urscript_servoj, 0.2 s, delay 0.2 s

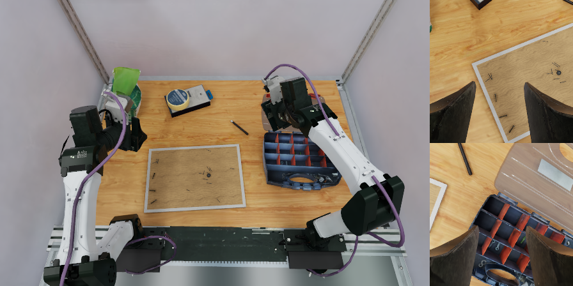R joints 21 83 78 -41 4 -11, 365 -185 228, 66 17 -73, 44 -88 19, 57. L joints 7 54 63 -46 25 13, 269 275 279, 77 -34 -54, -35 -93 8, 54. Camera -155 14 969, 49 2 -87, 1 -100 -2
servoj([0.3673, 1.4565, 1.3622, -0.7170, 0.0782, -0.1916]) # right
rq_move(90) # right
servoj([0.1273, 0.9403, 1.1007, -0.8057, 0.4450, 0.2222]) # left
rq_move(99) # left

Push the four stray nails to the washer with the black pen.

servoj([0.4263, 1.6397, 1.4775, -0.6443, 0.0306, -0.2721]) # right
rq_move(119) # right
servoj([0.2806, 0.9829, 1.1527, -0.9484, 0.4597, 0.3445]) # left
rq_move(131) # left
